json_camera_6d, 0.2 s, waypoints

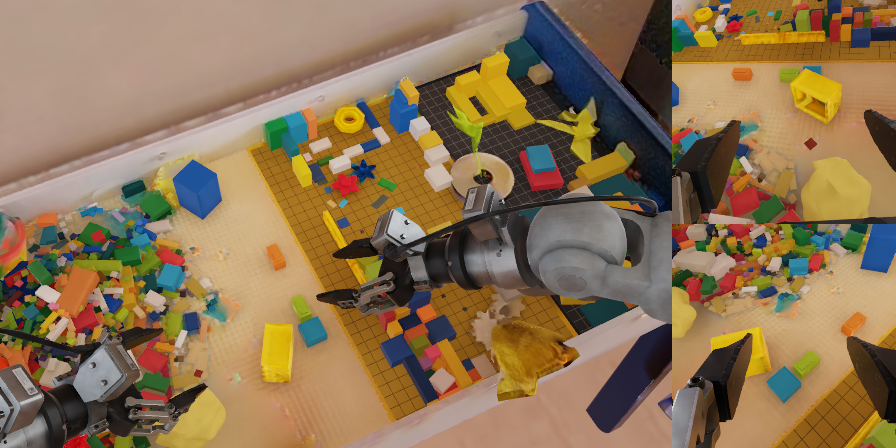R -5 63 942, -80 14 58, 28 -77 58, 64. L -171 150 869, 57 -18 80, 65 70 -30, 77. Camera 952, 0 -55 -83
{"right": {"position": [-0.005, 0.063, 0.942], "rotation": [-0.529, -0.627, -0.571, 0.282, -0.765, 0.578], "gripper": 0.064}, "left": {"position": [-0.171, 0.150, 0.869], "rotation": [0.513, -0.688, -0.514, 0.646, 0.703, -0.296], "gripper": 0.077}}

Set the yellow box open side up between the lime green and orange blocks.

{"right": {"position": [0.018, 0.043, 0.945], "rotation": [-0.538, -0.662, -0.522, 0.357, -0.740, 0.570], "gripper": 0.064}, "left": {"position": [-0.161, 0.147, 0.878], "rotation": [0.559, -0.656, -0.507, 0.574, 0.747, -0.335], "gripper": 0.076}}
